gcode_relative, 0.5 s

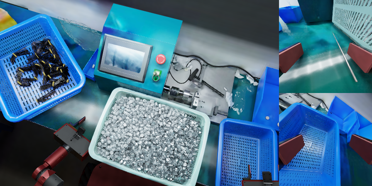R 394 -424 168, 79 -1 -61, 28 -88 37, 92. L 362 269 16, 86 -27 -43, -29 -96 0, 91. Camera 173 -26 1096, 35 12 -93, 33 -94 0

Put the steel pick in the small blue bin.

T2 G91 G1 X3.4 Y4.8 Z1.3 A0.2 B0.0 C-3.5 S73.6
